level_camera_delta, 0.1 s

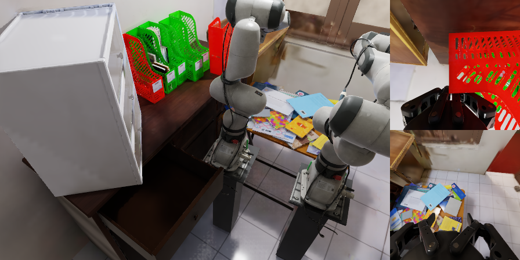R 747 663 962, 20 89 42, 88 3 -48, 89. L 187 699 1513, -77 43 47, -51 5 -86, 4. Camera 1047, -3 70 71, 100 4 0

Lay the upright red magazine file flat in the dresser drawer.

L499492490495498502496
